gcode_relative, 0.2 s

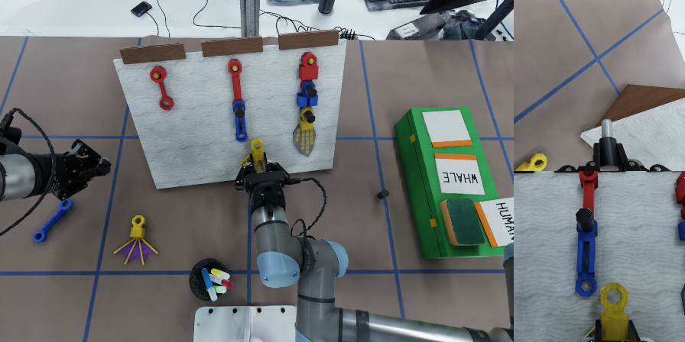R 483 -32 113, 91 10 -39, 11 -99 0, 30. L 430 324 198, 42 -28 -87, 69 -53 50, 21. Camera 199 -14 797, 34 -2 -94, -1 -100 2

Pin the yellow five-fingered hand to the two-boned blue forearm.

T1 G91 G1 X-0.8 Y-0.9 Z-0.3 A0.0 B0.1 C0.2 S14.1
T2 G91 G1 X24.3 Y-26.9 Z15.0 A-3.1 B-1.6 C-5.3 S5.0
